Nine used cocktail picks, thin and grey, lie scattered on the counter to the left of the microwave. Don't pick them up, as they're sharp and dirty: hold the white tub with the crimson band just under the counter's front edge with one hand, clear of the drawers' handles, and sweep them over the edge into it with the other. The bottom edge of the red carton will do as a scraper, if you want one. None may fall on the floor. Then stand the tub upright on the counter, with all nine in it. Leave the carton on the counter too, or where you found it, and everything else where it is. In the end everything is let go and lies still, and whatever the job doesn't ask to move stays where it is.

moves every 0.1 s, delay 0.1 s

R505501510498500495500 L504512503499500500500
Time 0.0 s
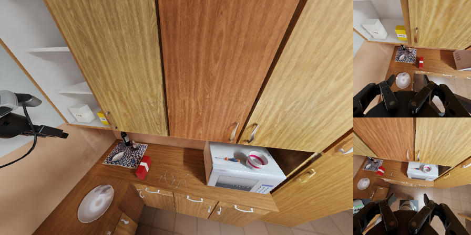C534 R586543269500589546600502497089e569562153 L372572330501586551600503494089e421518186

R511502519496500491500 L507525507498501500500
R520505536492499484492 L513544514496501500500
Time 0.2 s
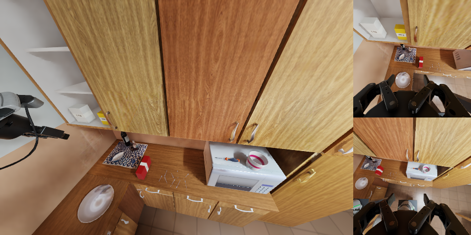C534 R587543271503589545600497497089e569560154 L373575330501587550600503493089e421517187

R527507544490498480492 L516553518495502500500
R531512546489497480488 L517558520495502501500
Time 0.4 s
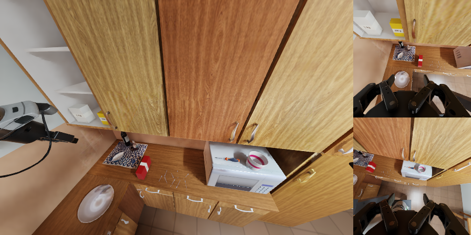C534 R592545279515591539599484499084e569551157 L376586333502588547600502492089e419514192

R533515542488496482495 L516556519495501501500
R537520537486494485490 L517556518495501500500
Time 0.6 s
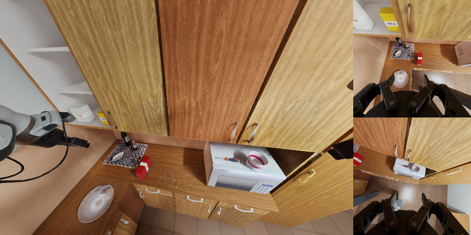C534 R599548288527591531595470504078e569541162 L379598337502590543599502490089e416509200

R538524537484493486494 L517556519495501500500
R541530533484492489490 L517556520496501500500
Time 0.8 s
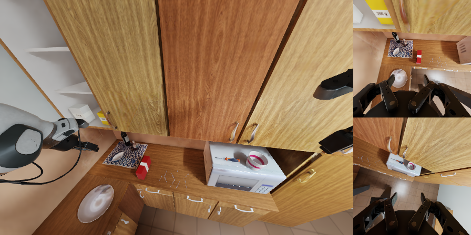C534 R607552296536591522591461513073e570531169 L383610340502592539599502489089e414505210

R541532530484490490495 L516556519496502500500
R541536524484489493491 L516556520496502500500
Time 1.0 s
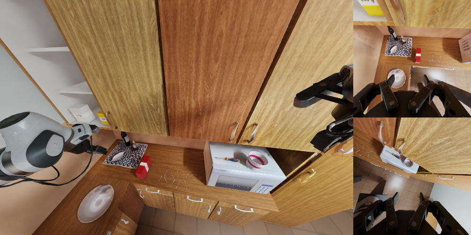C534 R615559302542590513586456524067e571522177 L387623343503594535599502488089e412502223

R539540523484489495495 L514556521495501500500
R537544518484488498491 L514557523495501500500
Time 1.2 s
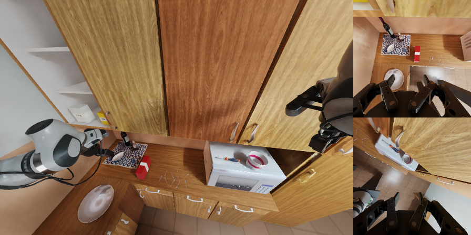C534 R624567307546589506582456537062e573515185 L390635347503595532599501487089e411501239

R536546516485487500495 L514556523496502500500
R533548512486487502490 L514558524497502500500e541526584
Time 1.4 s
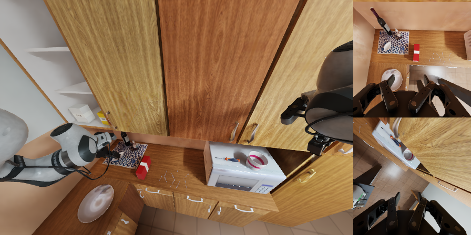C534 R631577310546589499577460549057e575510194 L393646351503596528599501486089e415502255

R531551510487486503495 L515565525496502500500e536536584
R527553507488485504490 L517572529496502500500e528546584
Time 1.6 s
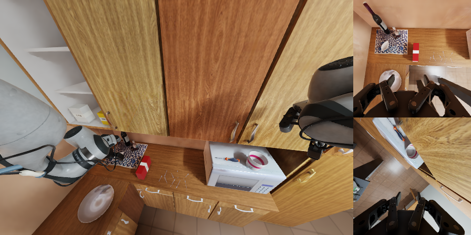C534 R638588312545589494572468561052e578506202 L395655354503597526599501485089e422507269

R525555505490485506495 L516571530497501500500e516550573
R520557504491484508491 L511557530498501500500
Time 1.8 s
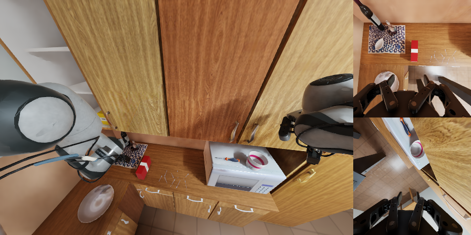C534 R643599313542590491566476571046e580504210 L399672359503598522599500484089e427517286

R517558504492483509495 L509550527
R511558504495483510490 L509555527498501500500
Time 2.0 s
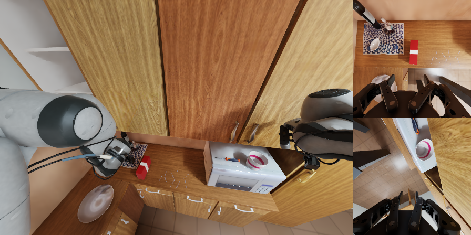C534 R647611314538592490557485581041e583502218 L401683365504598520599500483089e429526297

R507558504497482511494 L509558528
R501556506500481512491 L509557529498501501500
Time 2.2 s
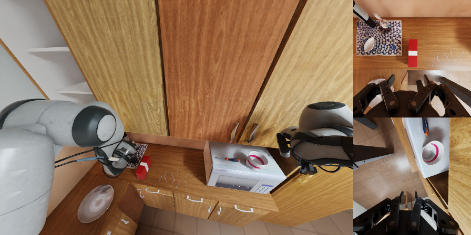C534 R650624314532594491547493588036e585501226 L403695370504598519598500482089e430537304

R497554509502482513495 L509555530
R493546513506482512493 L508548525498500500500e504549519
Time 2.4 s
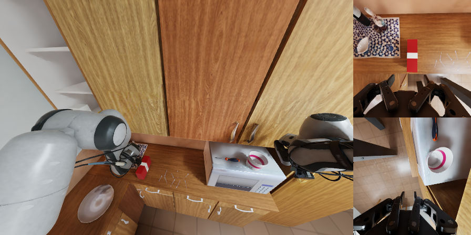C534 R649635315525597495534496594031e586501236 L405707375503598517598500481089e431548311

R491536515508484510500 L506541522
R493522510506490507500 L503519512
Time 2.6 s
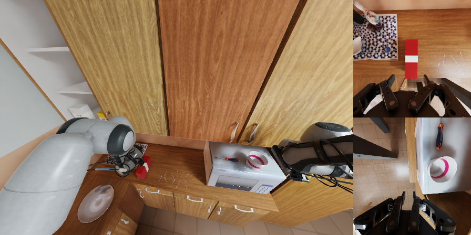C534 R648644318517599502522494597027e586502245 L407717380503599516598500481089e432558314

R493516514509490506500 L502513509500501500500
R491514521513486507500 L503512507
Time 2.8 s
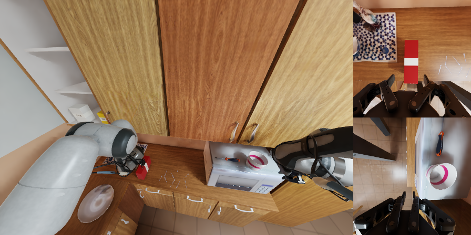C534 R646648320512599508515491598026e585503251 L407721382503599516598500481089e432563316

R490513523516485506500 L503512506
R492511524516486505500e507506517 L501506502
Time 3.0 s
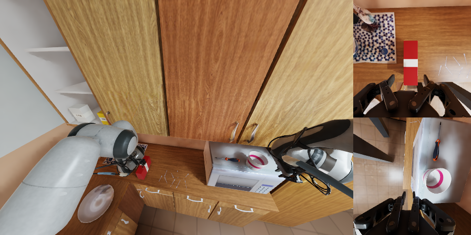C534 R645650323507599515508484598026e584504254 L408723383503599516598500480089e432565316

R493505524512489504500e518504504 L500498501
R496504516512492503500e524503494 L500498501
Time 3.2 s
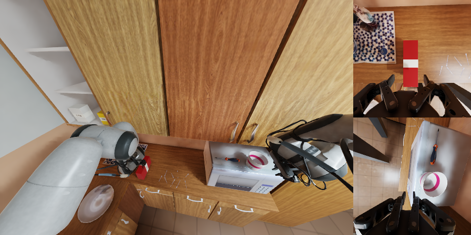C534 R644651326504598521503478598026e585505256 L408724384503599516598500480089e433567316

R496503516509493502500e532503487
R496502514510494502500e539504478
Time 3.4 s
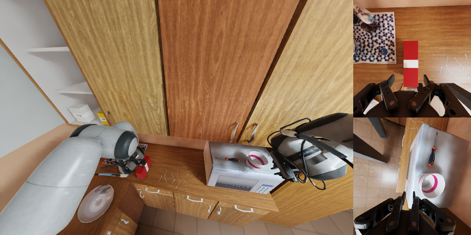C534 R643652327502597524500476597026e587505256 L408724384503599516598500480089e433566316

R497499512509495502500e535503479
R499496511509496501500e529502479
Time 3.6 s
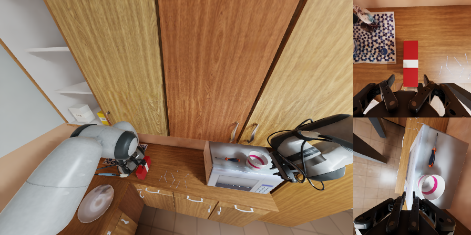C534 R643653328501597526499474597026e590505256 L408724384503599516598500480089e433566316

R499493511508497500500e522501481
R500492510506498500500e516500484
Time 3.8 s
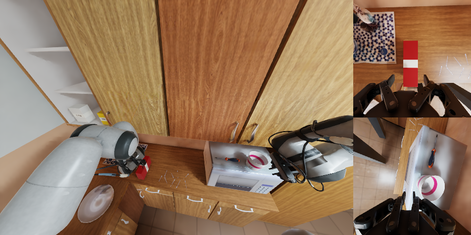C534 R642654328499596528498472596026e593506254 L408724384503599516598500480089e433566316

R500493507505499500500e510500488
R500497503
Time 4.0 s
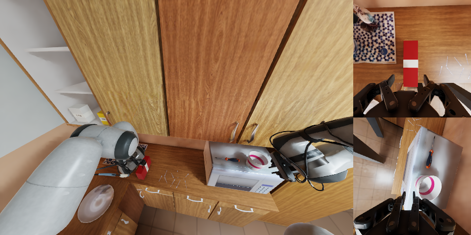C534 R643652330499595531497469595026e596506252 L408724384503599516598500480089e433566316

hold
R499501502
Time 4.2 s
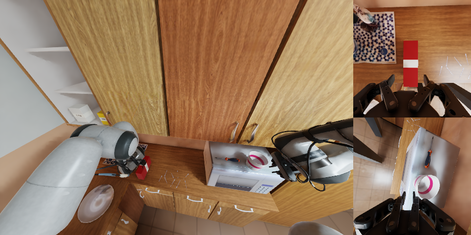C534 R643652330499594533497467594026e597506250 L408724384503599516598500480089e433566316

hold
hold
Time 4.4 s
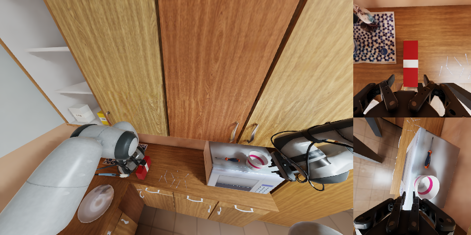C534 R642652331499594533496467594026e597506250 L408724384503599516598500480089e433566316

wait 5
R500505509 L502510508498499500500
R500509519 L504521515496499501500
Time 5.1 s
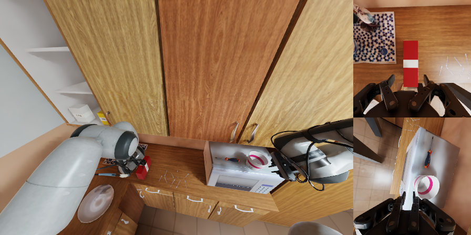C534 R643652331499594533497467594026e598506251 L408724384503599515598500481089e433568317

R500513523 L504528519496500501493
R501511519 L503526516497500501493
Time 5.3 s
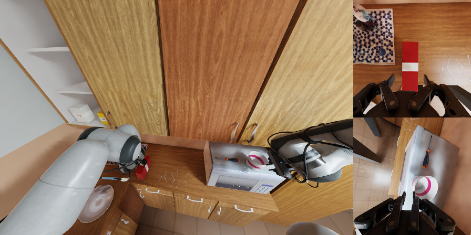C534 R642654336499594533497467594026e602508253 L409729387502599512598500481089e436573317

R501506510 L500514509499500500494
R500507506e513506501 L499512505
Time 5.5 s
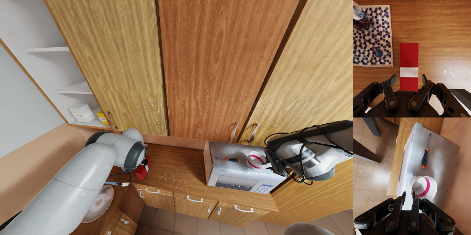C534 R642657339499594533497467594026e605510255 L410734390502599510598500481082e437580317

R501509503e514507500 L501514502
R501511503 L500517503
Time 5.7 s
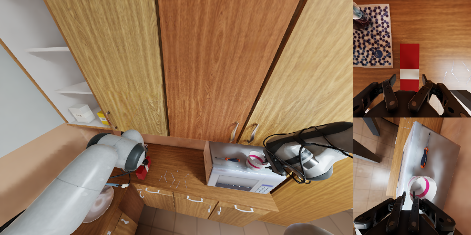C534 R642658340499594533497467594026e607511256 L410736390502599510598500481082e437582317

R500505503 L500510503
R499502503 L500505503500499500495
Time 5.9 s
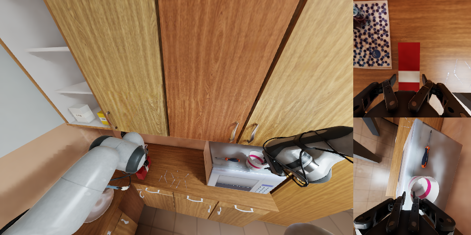C534 R642660341499594533497467594026e610513256 L410740391502599510598500481082e437586317

R500503501 L501506502500499500495
R501505501 L500509501
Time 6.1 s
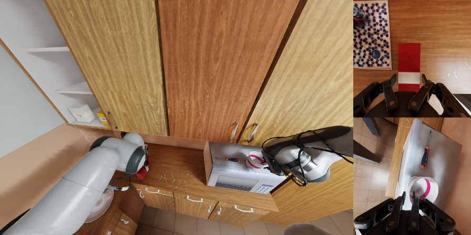C534 R642661341499594533497467594026e610513257 L410741391502599510598500481079e437587317

R501505502 L499509501
R501504502 L499506503
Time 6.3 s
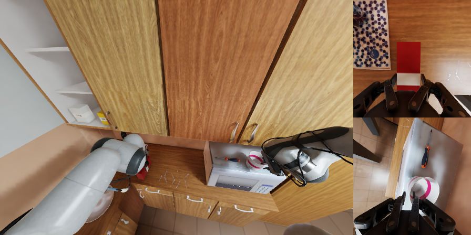C534 R642662341499594533497467594026e610514257 L410743391501600510598501481077e437589317

R500504502 L500506503
R500503502 L500506501
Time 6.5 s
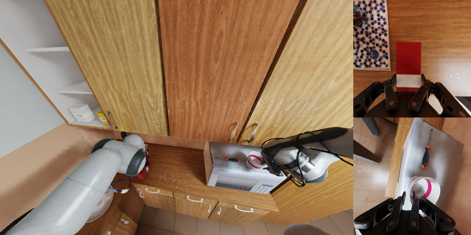C534 R642663342499594533497467594026e611515258 L410744392501599510598501482077e437591317

R500502501500500500474 L500503501500500499460e493502501
R501500500500500500474 L499501501500500499460e493499502
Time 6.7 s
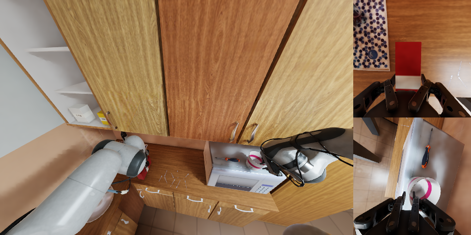C534 R642664342499594533497467594025e612515259 L410745392501600510598501481076e436592317

R501499500500500500477 L499499501500500499460
R500499500500500500487 L500499500500500500466
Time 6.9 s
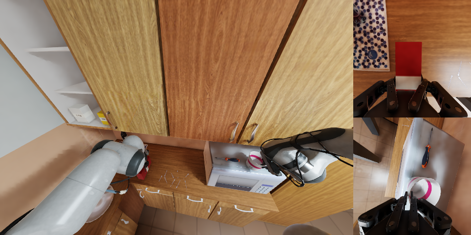C534 R642664342499594533497467594011e612515259 L410745392502600510598500481062e435592317

R500499500500500500493 L501500500500500500472
R500500500500500500493 L501500500501500500473
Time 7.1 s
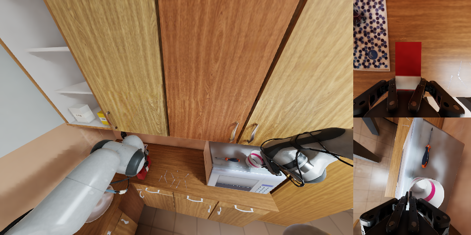C534 R642664342499594533497467594008e612515259 L410745392502600510598500481057e435592317

R500500500500500500493 L500500500500500500474
L500500500500500500475
